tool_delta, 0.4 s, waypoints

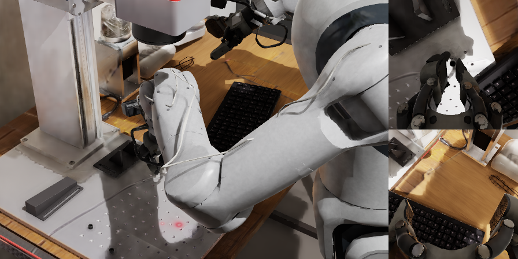R 34 733 1303, -82 57 -3, -5 -2 100, 121. L -81 884 1037, -14 94 30, 90 0 44, 8. Camera 921, 0 61 80, 100 0 0

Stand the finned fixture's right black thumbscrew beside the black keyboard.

L500497501500500500492
